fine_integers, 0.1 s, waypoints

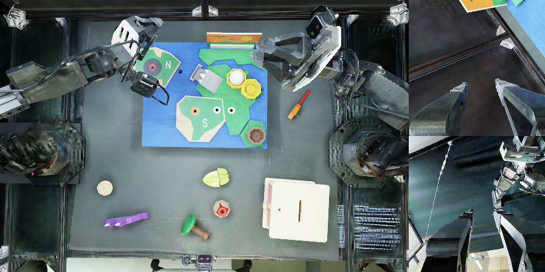R 182 -100 378, 23 96 16, -28 22 -93, 22. L 287 110 233, 59 -62 -52, -27 45 -85, 31. Camera 6 -14 861, 5 2 -100, 0 -100 -2
18161,-9951,37795,-13579,3937,834,2155,28710,10968,23347,-7656,23026,-12355,3066

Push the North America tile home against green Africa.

18160,-10012,37725,-13590,3941,834,2140,29939,12476,21497,-10929,23153,-10489,3116
